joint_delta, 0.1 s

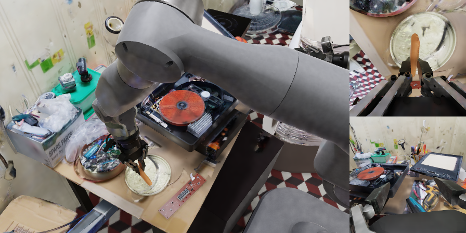R joints -141 60 55 126 33 26 -7, 272 -329 222, 96 20 -22, 21 -98 4, 88. L joints -45 -74 132 -75 -148 41 0, 482 239 50, -13 -2 -99, -24 -97 6, 13. Camera 133 566 833, 37 -55 -74, -83 -56 0

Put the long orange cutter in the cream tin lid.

L516499499511504494502487
